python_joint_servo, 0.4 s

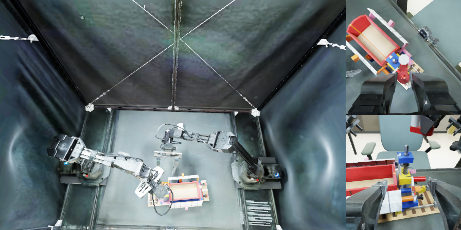R joints -20 42 -16 76 101 -121, -45 28 181, -99 5 -13, 4 100 3, 62. L joints -13 -4 7 -12 63 29, -131 71 242, -27 -32 -91, -77 64 0, 18. Camera -229 15 1235, 45 -1 -89, 2 -100 2
right.servo_j([-0.350, 0.727, -0.278, 1.325, 1.765, -2.107])
right.gripper.move(0.062)
left.servo_j([-0.231, -0.063, 0.118, -0.203, 1.106, 0.505])
left.gripper.move(0.018)

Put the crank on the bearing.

right.gripper.move(0.061)
left.servo_j([-0.230, 0.009, 0.025, -0.195, 1.131, 0.499])
left.gripper.move(0.000)
